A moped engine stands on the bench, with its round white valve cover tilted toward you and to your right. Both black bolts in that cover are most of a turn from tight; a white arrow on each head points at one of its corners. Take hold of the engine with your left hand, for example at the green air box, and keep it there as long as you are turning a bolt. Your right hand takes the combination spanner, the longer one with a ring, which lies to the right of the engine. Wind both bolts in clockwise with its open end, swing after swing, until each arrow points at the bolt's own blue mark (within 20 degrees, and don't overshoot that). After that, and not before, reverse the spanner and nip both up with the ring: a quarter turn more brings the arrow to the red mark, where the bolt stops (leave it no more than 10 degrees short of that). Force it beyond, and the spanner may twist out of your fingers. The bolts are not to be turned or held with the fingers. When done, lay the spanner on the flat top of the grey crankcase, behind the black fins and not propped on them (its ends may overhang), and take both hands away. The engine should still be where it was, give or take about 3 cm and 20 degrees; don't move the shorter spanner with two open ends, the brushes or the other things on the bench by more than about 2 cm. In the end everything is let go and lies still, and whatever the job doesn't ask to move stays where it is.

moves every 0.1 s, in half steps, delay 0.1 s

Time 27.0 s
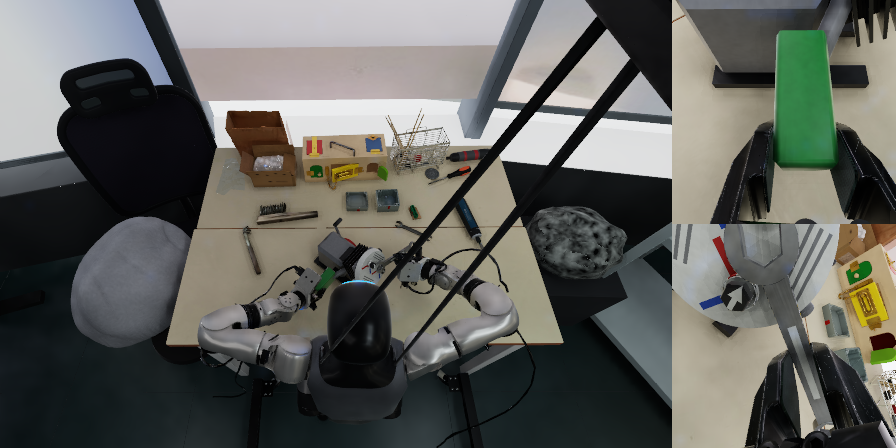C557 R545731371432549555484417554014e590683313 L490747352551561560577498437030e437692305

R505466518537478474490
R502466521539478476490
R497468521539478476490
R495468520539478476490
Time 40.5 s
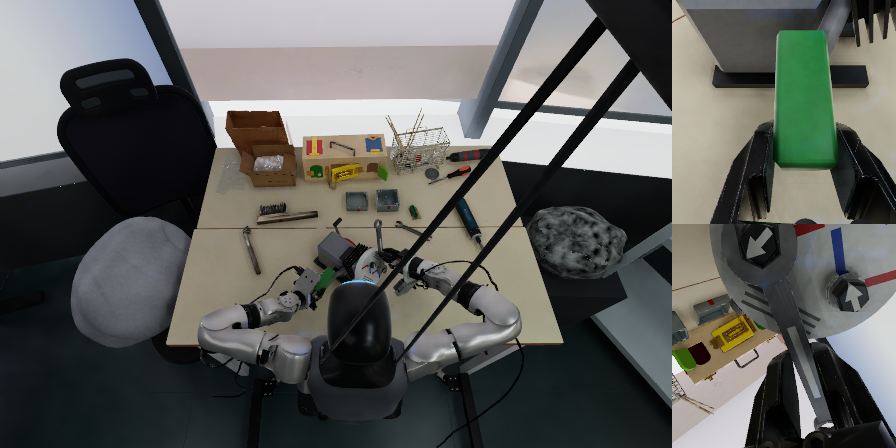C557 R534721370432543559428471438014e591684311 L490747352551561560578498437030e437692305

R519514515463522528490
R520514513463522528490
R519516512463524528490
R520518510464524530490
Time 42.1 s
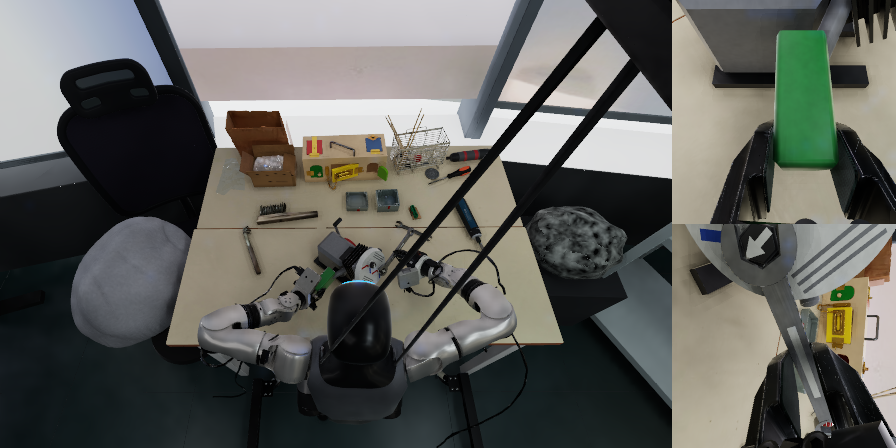C557 R546734375435547559460412526014e591688313 L490747352551561560578498437030e437692305

R504522490464522530490
R502522489464522530490e504518496
R502522486466522531490e505518494
R501518487466520531490
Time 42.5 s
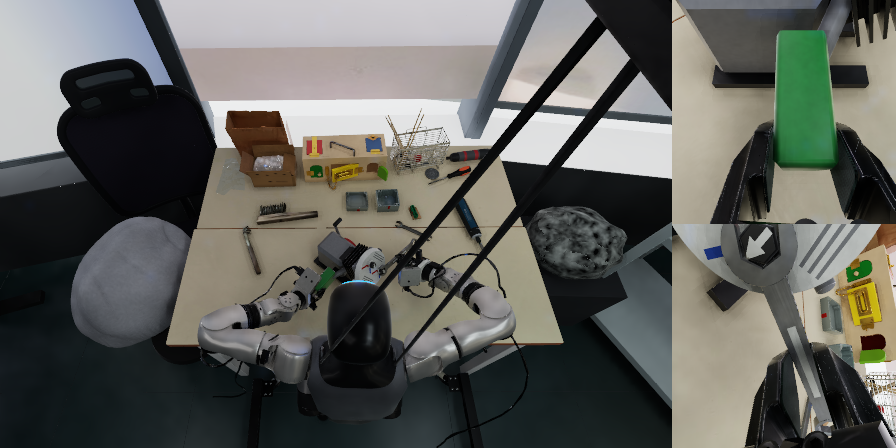C557 R548738373435549559479415548014e591690313 L490747352551561560578498437030e437692305

R500510492477512519490
R498510490477512519490
R498510490480514519490
R498510490478516521490
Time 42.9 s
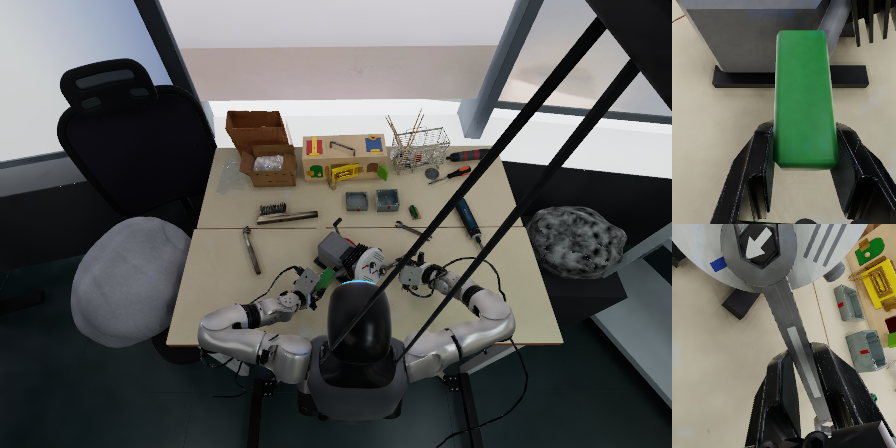C557 R548741371435550557493421561014e592691313 L490747352551561560578498437030e437692305

R498510490478514521490
R498510490480514519490
R497508489478514521490
R497506492484512518490
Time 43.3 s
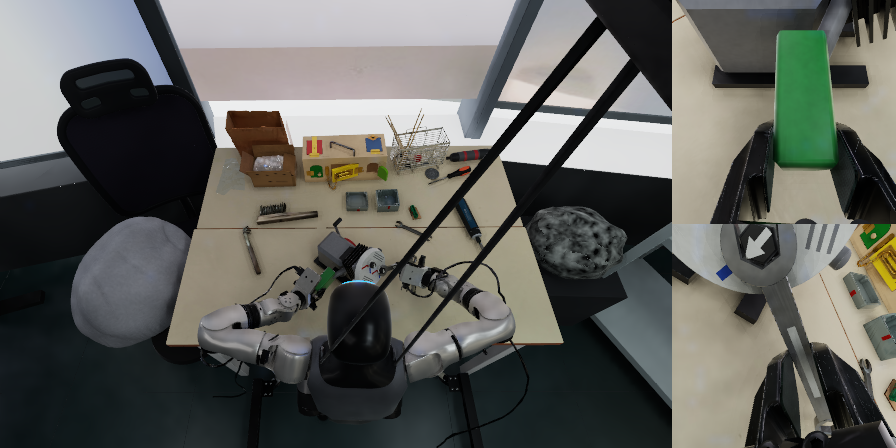C557 R548744370434550556506429570014e592692313 L490747352551561560578498437030e437692305

R498502496491508510490
R499500499496504507490
hold
hold
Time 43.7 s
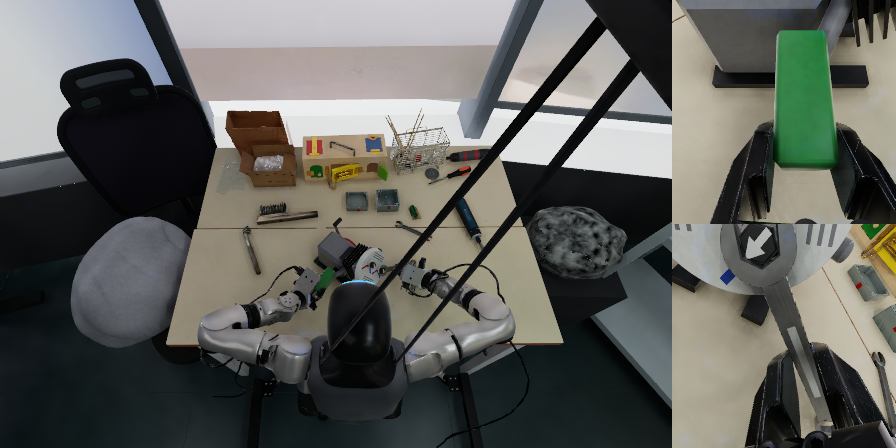C557 R548745369434550556511433574014e592693312 L490747352551561560578498437030e437692305

R497496500
hold
R497496500
R499496501
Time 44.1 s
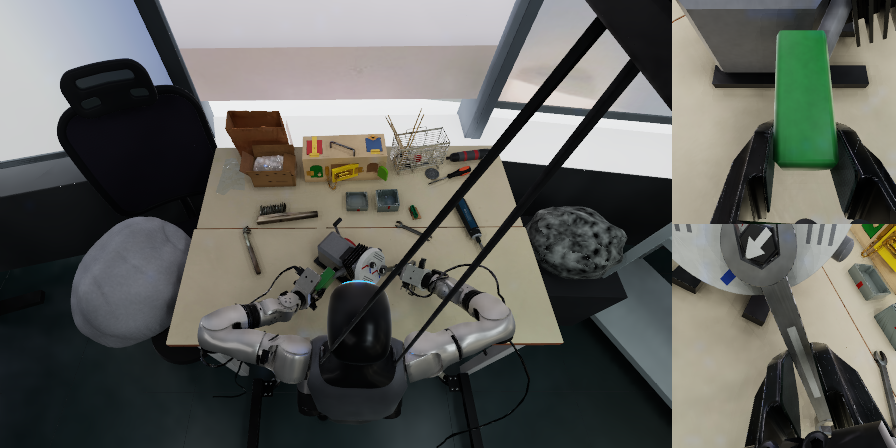C557 R548745369434550556512434574014e592693312 L490747352551561560578498437030e437692305

R499496501
R499496501
R499496501
R499496501
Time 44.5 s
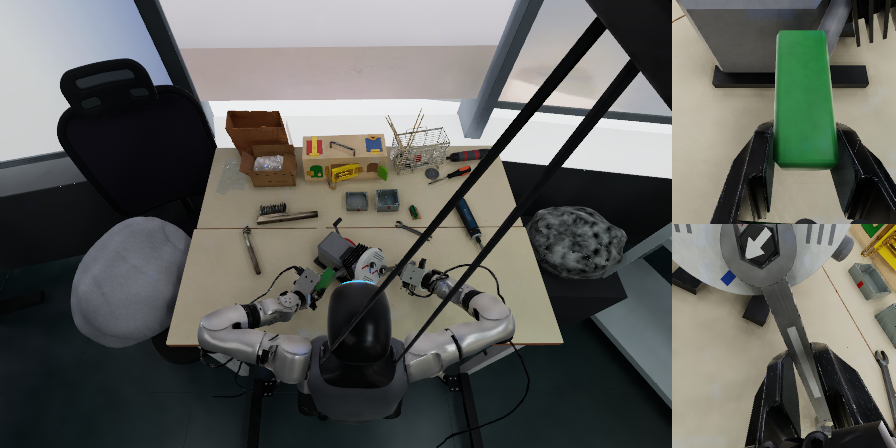C557 R548745369434550556513435575014e592693312 L490747352551561560578498437030e437692305

hold
R500496506510498498490
R502496510517494496490
R509498514521492492490
R515502516521490486490
R522504517518490484490
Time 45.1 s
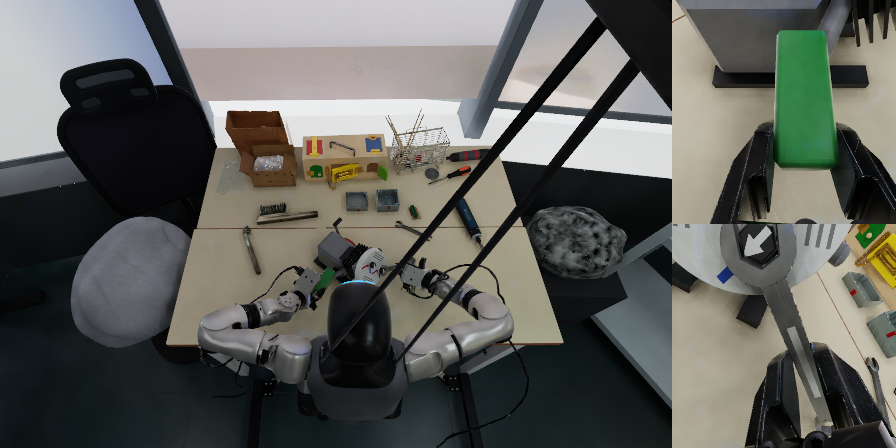C557 R549744370433547557510429570014e592694313 L490747352551561560578498437030e437692305

R526502516518490484490
R526496507501504484490
R522492496484518488490
R521488489471528490490
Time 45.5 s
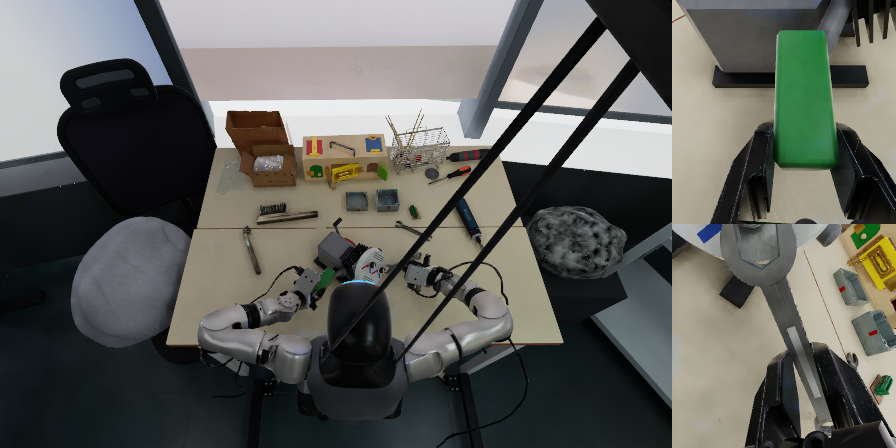C557 R553744372436549559503425566014e592693313 L490747352551561560578498437030e437692305

R518490484467530491490
R522494482466528490490
R526502481464530489490
R529504483466530490490
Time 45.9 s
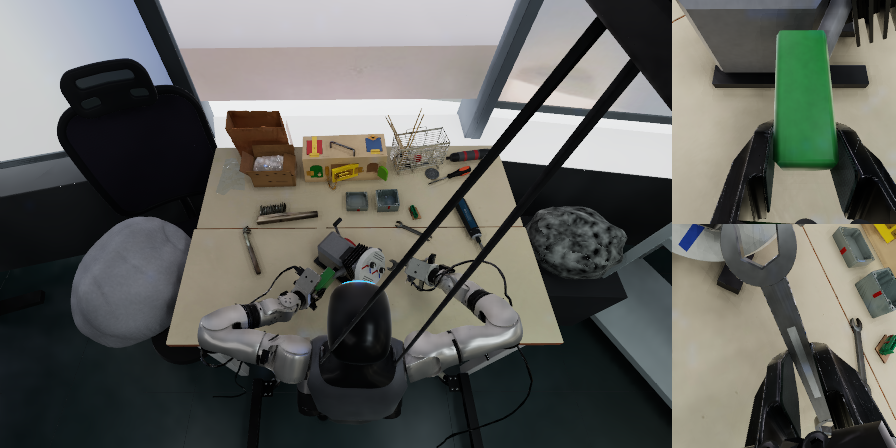C557 R557741370450563559512437577014e593687308 L490747352551561560578498437030e437692305

R531504485466530490490
R535510486466530490490
R533512487464530489490
R534518490464530489490
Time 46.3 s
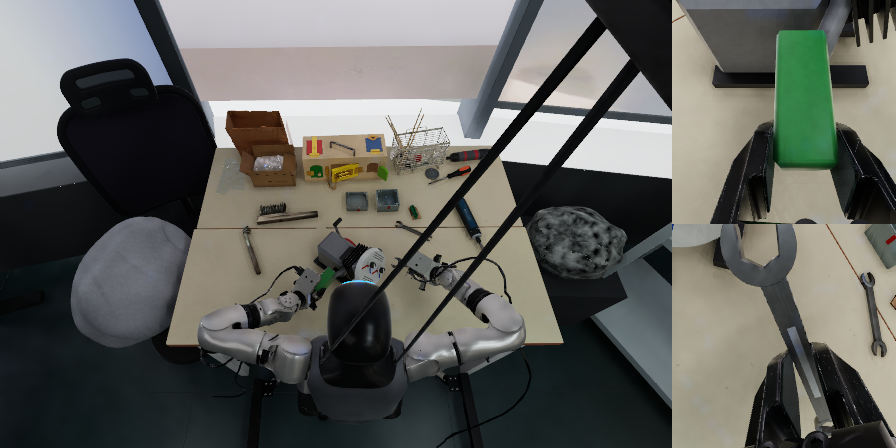C557 R562742368463576554525452584014e593684307 L490747352551561560578498437030e437692305

R534520493466530487490
R531524496467530489490
R534526499468532487490
R530528500467534489490
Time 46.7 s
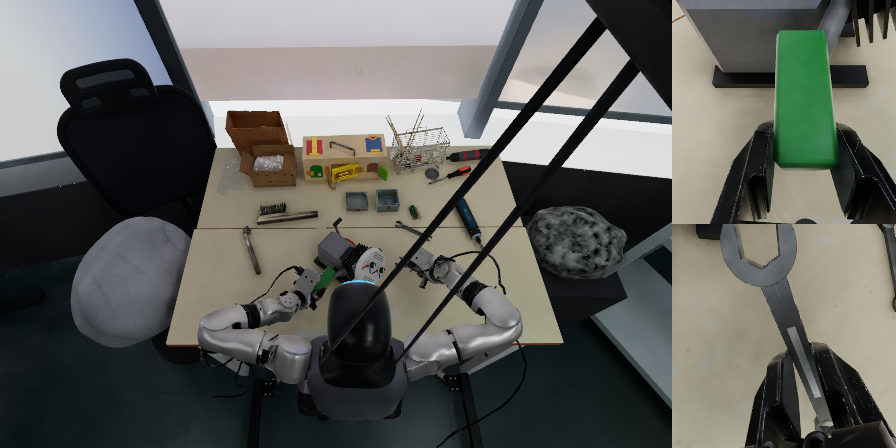C557 R566745367475587542537468587014e591684311 L490747352551561560578498437030e437692305

R528528502466534487490
R523526505466534487490
R521526506468532487490
R520526508468532487490e470524551
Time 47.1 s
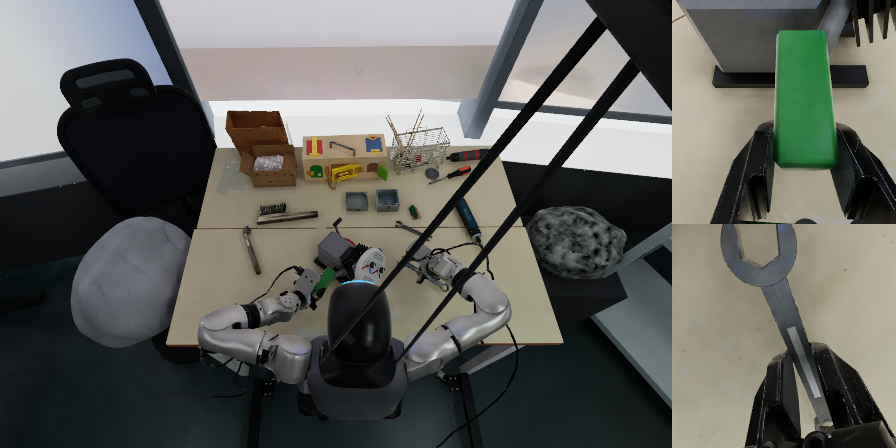C557 R568751367487595527552484584014e587686319 L490747352551561560578498437030e437692305

R517526508468534487490e464528551
R515524511468534487490
R516520512470534486490
R515522511470534486490
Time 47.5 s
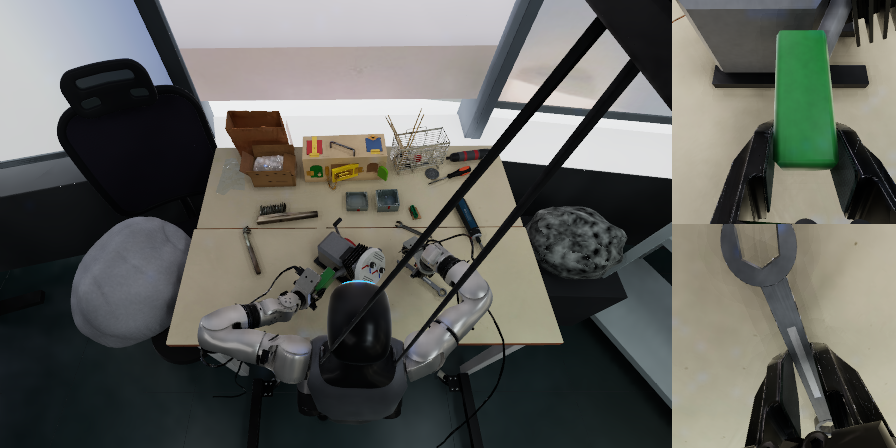C557 R568756368494599509565497576014e580691329 L490747352551561560578498437030e437692305

R516518509474532484490
R519510506481526485490
R520504508491516489490
R519504509497508492490
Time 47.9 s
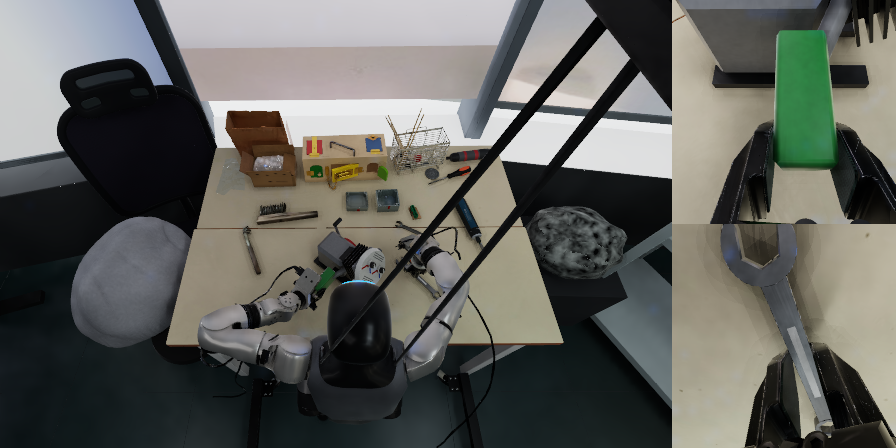C557 R567761369499600494576505565014e571695336 L490747352551561560578498437030e437692305

R514502508500502492490
R514506502500500492490
R516508501500500492490
R514508499500500494490
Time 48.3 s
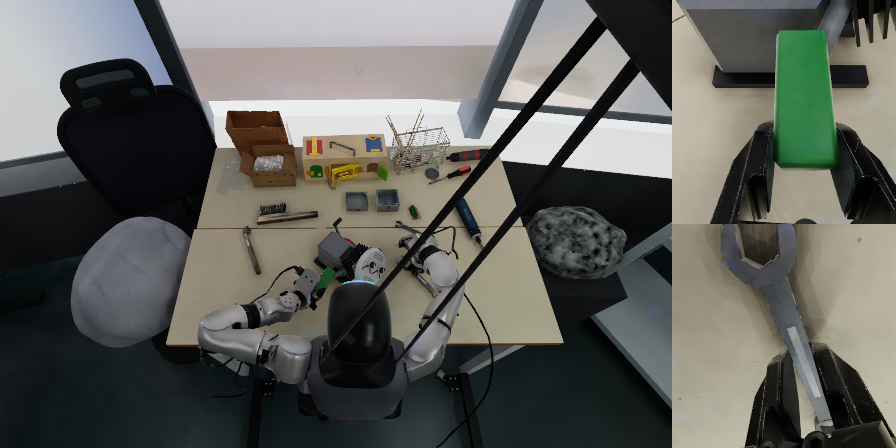C557 R567762370499600493577505563014e569697337 L490747352551561560578498437030e437692305

R511504502500500494490
R514502502501500493490
R514502502500500492490
R514500499498500493490
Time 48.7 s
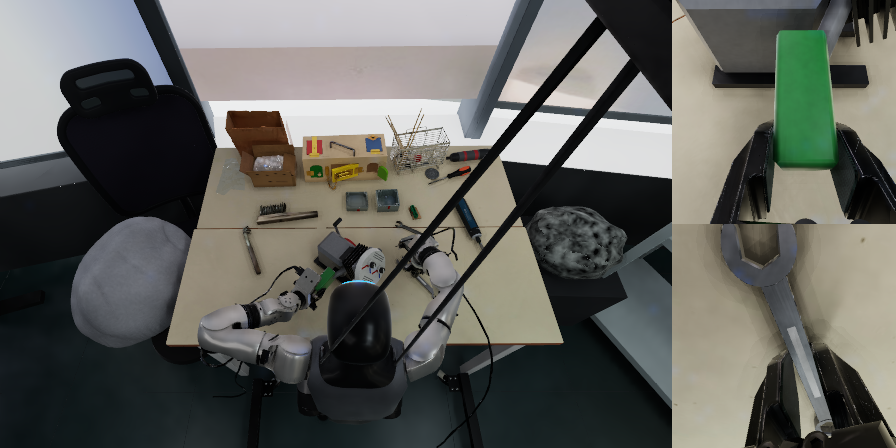C557 R567763370499600494577505563014e568697337 L490747352551561560578498437030e437692305

R514500499498500493490
R513500498498498493490
R513500498498498493490
R511500497500500494490
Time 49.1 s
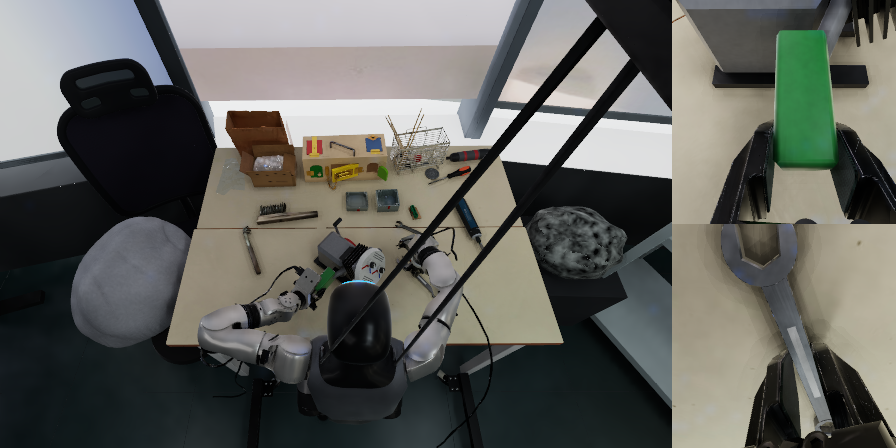C557 R568763370500600494577504563014e568698337 L490747352551561560578498437030e437692305

R508500497
R506500497
hold
hold
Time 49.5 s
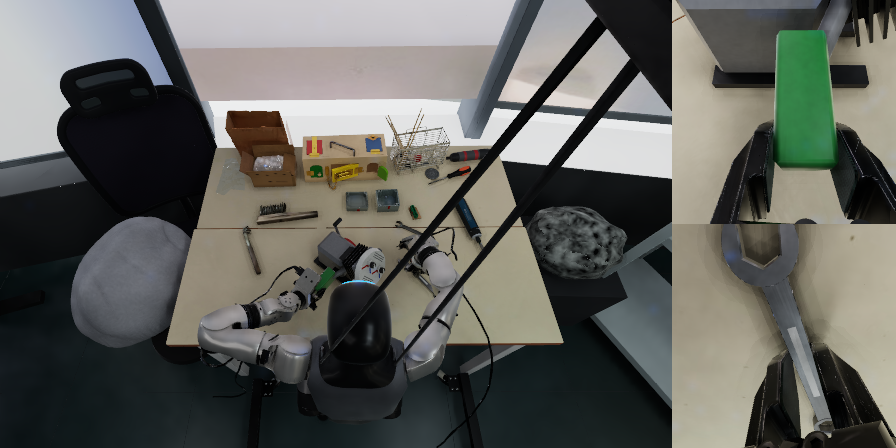C557 R569763370502600494577502564014e568698337 L490747352551561560578498437030e437692305

hold
hold
hold
R500500500499500501531
R500500500499500501531
